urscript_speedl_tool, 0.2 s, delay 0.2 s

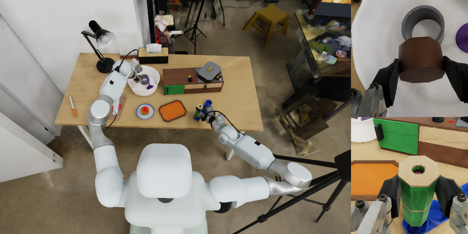R 167 1106 705, -42 37 82, 89 0 46, 38. L -250 1152 971, 13 86 49, 73 25 -63, 50. Camera 1243, 1 87 50, 100 -2 0

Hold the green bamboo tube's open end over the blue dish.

speedl(in_tool([0.000, 0.000, 0.000, 0.00, 0.00, 0.00]), a=5) # right
rq_move(255) # right
speedl(in_tool([-0.013, 0.004, 0.027, 0.00, 0.00, 0.00]), a=5) # left
rq_move(85) # left
